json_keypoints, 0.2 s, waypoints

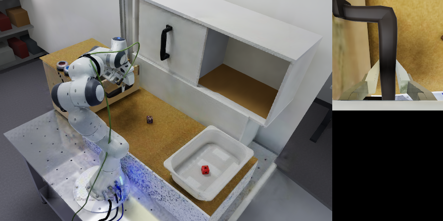R 321 271 150, 0 0 -100, 0 -100 0, 30. Camera -550 -820 1177, 58 49 -65, 68 -73 6
{"arm": {"points": [321.8, 271.4, 270.0, 321.1, 296.0, 149.9, 321.4, 246.2, 150.1]}}

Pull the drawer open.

{"arm": {"points": [321.8, 225.6, 271.0, 321.4, 235.5, 151.0, 321.6, 215.5, 151.0]}}
